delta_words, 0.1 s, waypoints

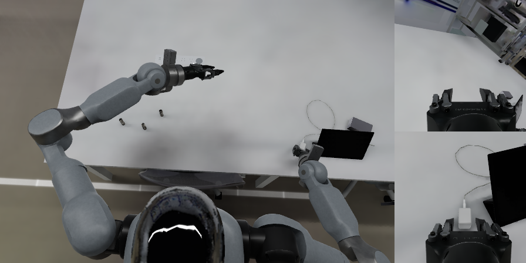R 500 1221 375, 23 78 57, 92 1 -39, 46. L 88 930 611, 80 43 41, 59 -50 -63, 56. Camera 1240, 1 94 35, 100 -1 0

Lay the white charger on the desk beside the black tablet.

R left 10 up 32 near 22 tipaway 0 close 1 L right 0 tipaway 0 close 1
